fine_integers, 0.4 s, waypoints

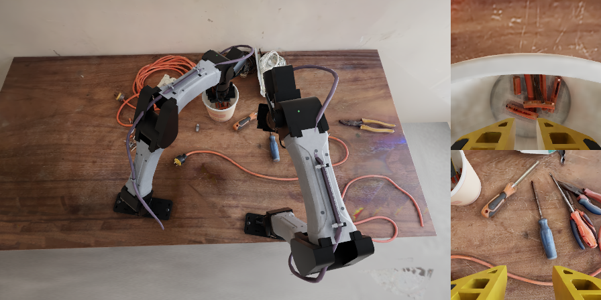R 276 -156 253, 45 -1 -89, 1 -100 1, 33. L 435 29 75, 20 9 -97, 27 -96 -3, 15. Camera -46 -70 826, 35 5 -94, 16 -99 0
27646,-15601,25346,30484,117,7294,3306,43507,2948,7550,-30337,-4139,-3319,1460

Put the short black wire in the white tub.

27651,-15623,25362,30476,96,7318,3416,41806,3818,18075,-30694,-3255,-5221,1658
